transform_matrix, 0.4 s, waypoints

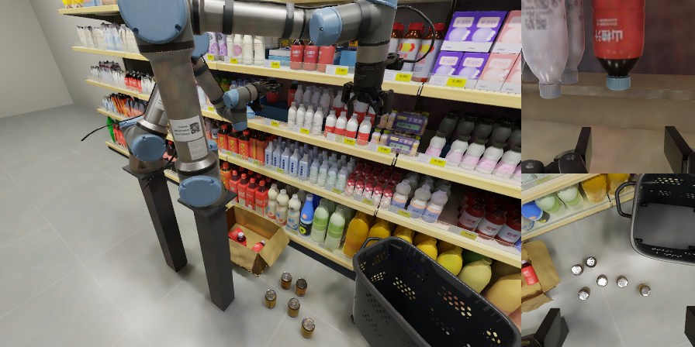R 284 -630 1052, 16 -6 -98, -34 -94 0, 88. L 623 -109 1041, 98 -19 7, 19 98 0, 54. Camera -455 -775 1298, 69 49 -54, 58 -81 0
right matrix: 0.926 -0.342 0.161 0.284 -0.337 -0.940 -0.063 -0.630 0.173 0.004 -0.985 1.052; gripper: 0.088
left matrix: 0.071 0.193 0.979 0.623 -0.011 0.981 -0.193 -0.109 -0.997 0.003 0.072 1.041; gripper: 0.054

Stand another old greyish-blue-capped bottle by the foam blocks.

right matrix: 0.926 -0.343 0.160 0.284 -0.337 -0.939 -0.063 -0.630 0.172 0.005 -0.985 1.052
left matrix: 0.071 0.221 0.973 0.687 -0.013 0.975 -0.221 -0.123 -0.997 0.003 0.072 1.040
